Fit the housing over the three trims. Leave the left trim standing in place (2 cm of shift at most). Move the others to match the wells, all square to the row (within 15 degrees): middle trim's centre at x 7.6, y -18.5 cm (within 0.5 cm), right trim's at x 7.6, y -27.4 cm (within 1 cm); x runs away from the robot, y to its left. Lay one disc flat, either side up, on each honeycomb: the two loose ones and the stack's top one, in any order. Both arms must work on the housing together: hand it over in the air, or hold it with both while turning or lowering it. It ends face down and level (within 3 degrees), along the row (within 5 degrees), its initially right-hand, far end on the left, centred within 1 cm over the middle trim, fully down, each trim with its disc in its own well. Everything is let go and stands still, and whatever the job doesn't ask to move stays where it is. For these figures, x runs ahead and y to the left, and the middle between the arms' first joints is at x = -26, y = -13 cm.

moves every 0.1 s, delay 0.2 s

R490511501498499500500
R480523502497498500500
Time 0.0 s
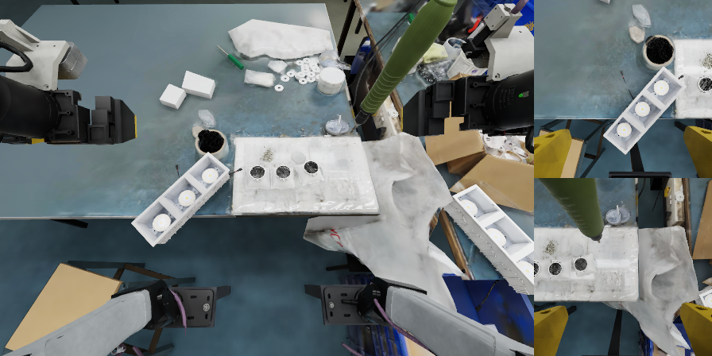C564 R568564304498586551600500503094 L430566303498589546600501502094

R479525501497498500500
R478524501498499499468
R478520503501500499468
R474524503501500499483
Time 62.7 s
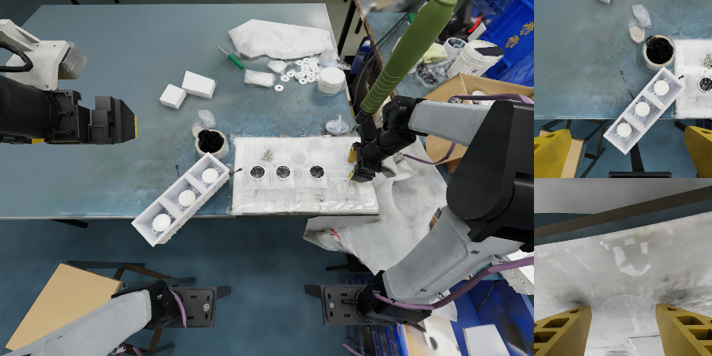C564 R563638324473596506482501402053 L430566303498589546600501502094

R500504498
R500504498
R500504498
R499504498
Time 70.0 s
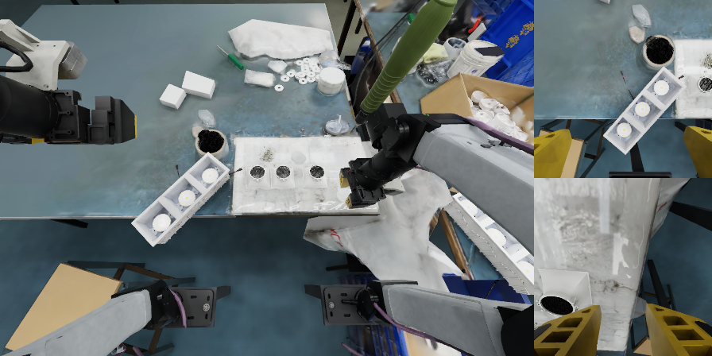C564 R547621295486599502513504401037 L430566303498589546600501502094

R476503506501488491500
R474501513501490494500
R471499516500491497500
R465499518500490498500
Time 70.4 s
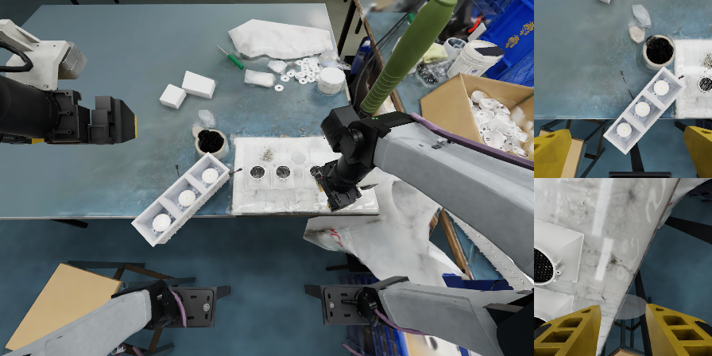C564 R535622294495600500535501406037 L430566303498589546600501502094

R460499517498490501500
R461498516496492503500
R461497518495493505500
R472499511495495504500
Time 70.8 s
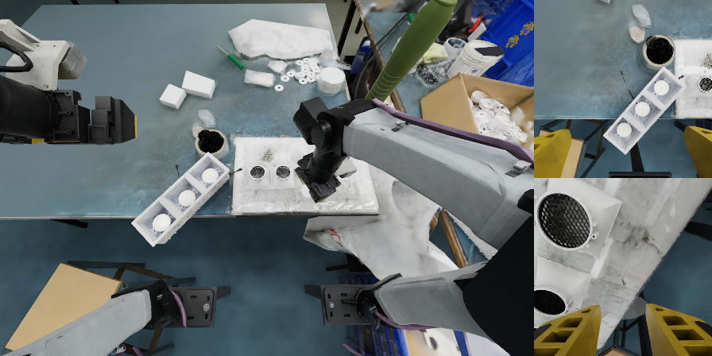C564 R524622300496600500546502411037 L430566303498589546600501502094

R470499508494495505500
R467499508493494506500
R459498513493492508500
R468500508494493506500
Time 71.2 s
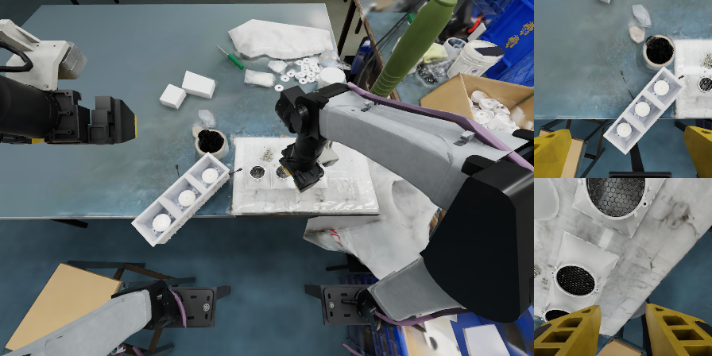C564 R515621306492600497550501414037 L430566303498589546600501502094

R469501506493493506500
R467500507492493506500
R462499511492492507500
R468501506493493506500
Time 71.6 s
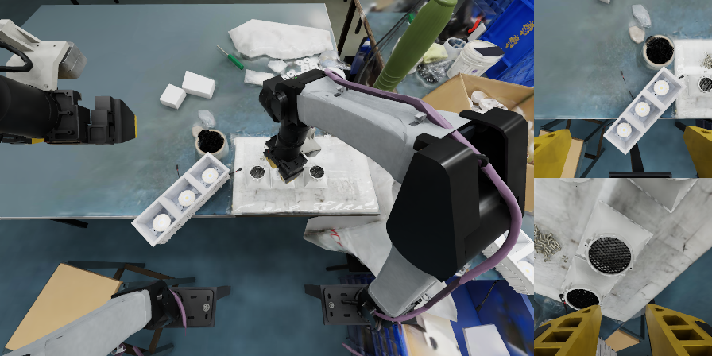C564 R505620311487599493556502417037 L430566303498589546600501502094

R475506500493494505500
R480509498493495504500
R481511501494495503500
R481512501495496503500
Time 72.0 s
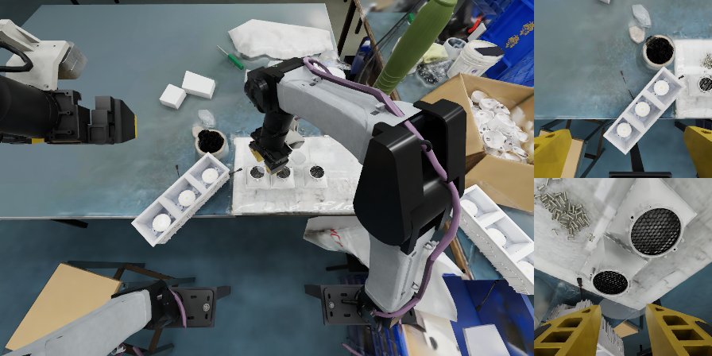C564 R496620316481598489560502420037 L430566303498589546600501502094

R486510498495496502500
R490509496496497502500
R494510496497498502500
R495512496497499501500
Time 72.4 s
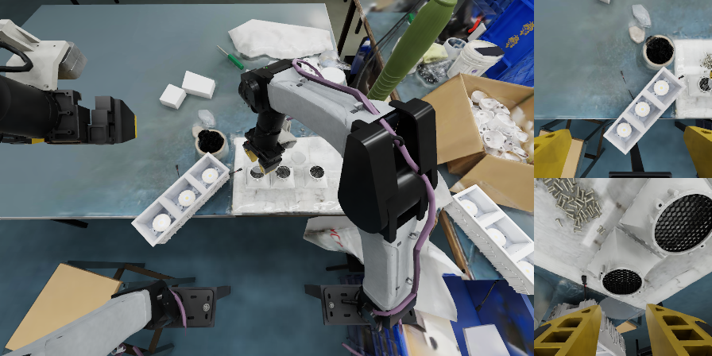C564 R492622317480597486563502422037 L430566303498589546600501502094

R495513496497499501500
R496515496497499501500
R496518496497499501500
R496518496497499500500
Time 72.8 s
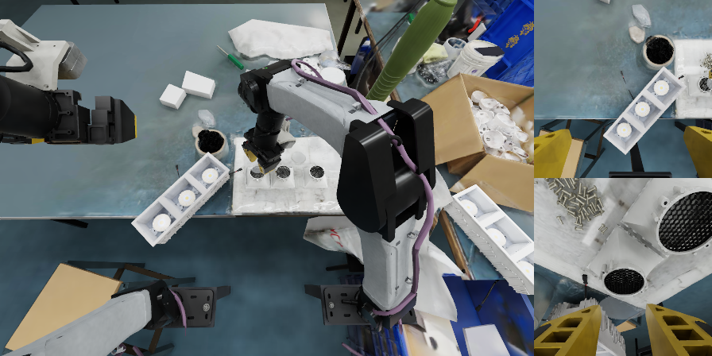C564 R492622317479597486563502422037 L430566303498589546600501502094

R496515496497499501500
R496513497
R496512496497499500500
R496511496497499500500
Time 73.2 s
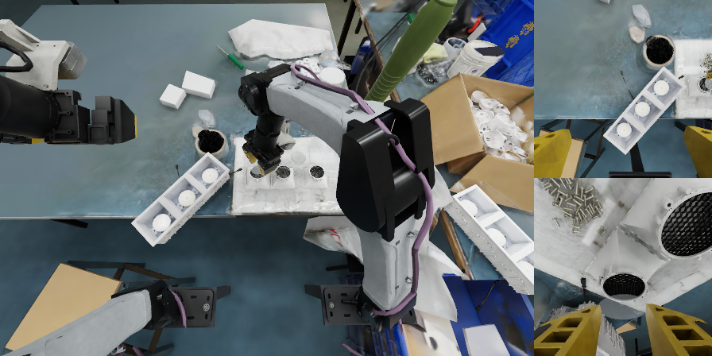C564 R492624317479597486563502422037 L430566303498589546600501502094

R497511496497499500500
R496510496
R496510496
R496510496
R496510496
R497510496
R497509496
R497506497
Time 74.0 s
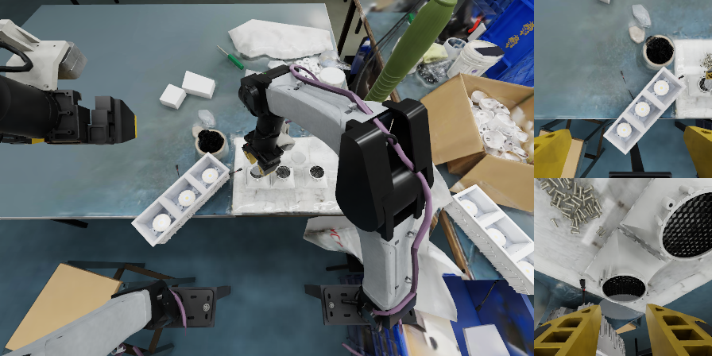C564 R492625317480597485563501422037 L430566303498589546600501502094

R498503498
R498503498
R498503497
R498503498
R499503498
R499503498
R499503498
R499503498
R499503498
R499503498
R499503498
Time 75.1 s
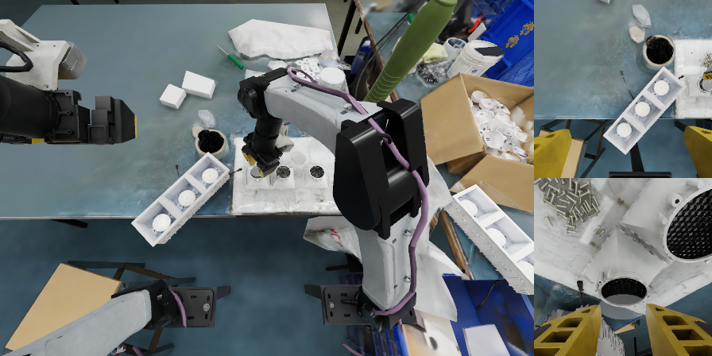C564 R491626317479597484563501423037 L430566303498589546600501502094

R499502498
hold
hold
hold
